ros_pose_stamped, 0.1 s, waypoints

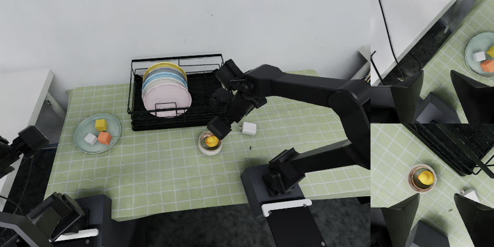R 213 -197 137, 15 11 -98, 57 -82 0, 58. L 164 420 189, 26 22 -94, 62 -79 -1, 44. Camera -125 2 711, 54 -9 -84, -17 -98 -1
right_pose: {position: {x: 0.2130, y: -0.1966, z: 0.1370}, orientation: {x: -0.950, y: -0.297, z: -0.090, w: 0.028}}
right_gripper: {position: 0.0583}
left_pose: {position: {x: 0.1645, y: 0.4198, z: 0.1887}, orientation: {x: -0.931, y: -0.322, z: -0.162, w: 0.060}}
left_gripper: {position: 0.0441}

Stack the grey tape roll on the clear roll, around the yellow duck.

right_pose: {position: {x: 0.2163, y: -0.2076, z: 0.1442}, orientation: {x: -0.949, y: -0.300, z: -0.091, w: 0.028}}
right_gripper: {position: 0.0594}
left_pose: {position: {x: 0.1646, y: 0.4203, z: 0.1881}, orientation: {x: -0.932, y: -0.319, z: -0.162, w: 0.062}}
left_gripper: {position: 0.0448}
